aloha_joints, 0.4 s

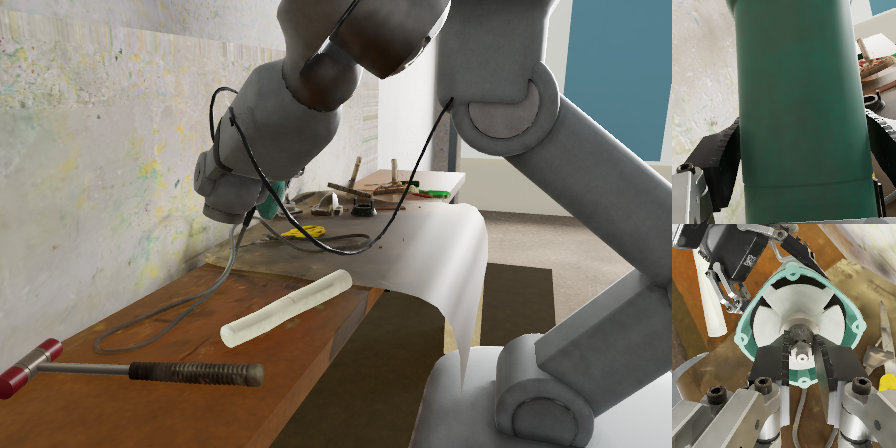R joints -128 -26 79 126 100 -33 -3, 349 -52 295, 13 58 -81, 81 -53 -25, 17. L joints 45 -39 29 -89 -29 -40 32, 365 5 201, 21 -98 -4, -94 -19 -30, 65. Camera -55 929 325, 31 -92 -25, -95 -32 0
[0.781, -0.685, 0.507, -1.547, -0.505, -0.705, 0.556, 0.64, -2.230, -0.453, 1.380, 2.207, 1.739, -0.578, -0.059, 0.17]

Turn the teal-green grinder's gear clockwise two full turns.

[0.781, -0.685, 0.507, -1.547, -0.505, -0.706, 0.557, 0.24, -2.171, -0.470, 1.310, 2.229, 2.489, -0.439, 0.332, 0.12]
